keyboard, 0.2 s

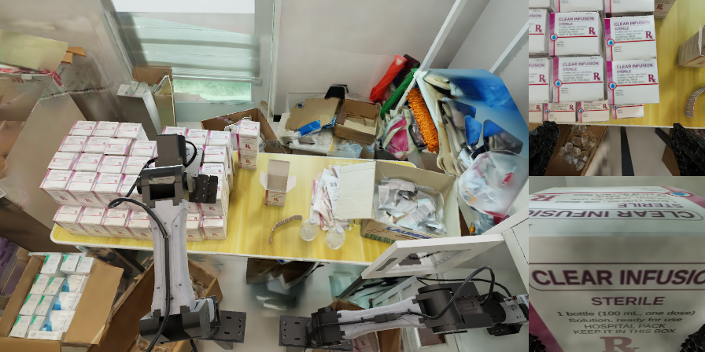R 769 956 152, 97 20 12, 12 0 -99, 65. L -166 669 396, 1 88 47, 100 2 -6, 92. Camera 970, 2 84 55, 100 -2 0

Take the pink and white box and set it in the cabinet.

R> x2 L> x1
